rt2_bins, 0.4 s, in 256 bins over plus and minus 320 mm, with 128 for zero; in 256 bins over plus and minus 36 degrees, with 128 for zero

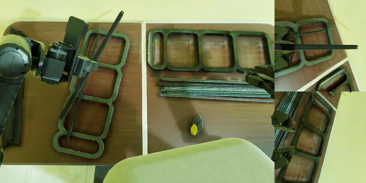R 450 -309 181, 64 31 -71, 43 -90 -1, 36. L 470 230 126, 46 -18 -87, -36 -93 0, 15. Camera 152 49 846, 29 2 -96, 7 -100 0

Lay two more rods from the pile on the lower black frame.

0 128 128 128 128 128 128 155 133 113 121 117 133 123 255
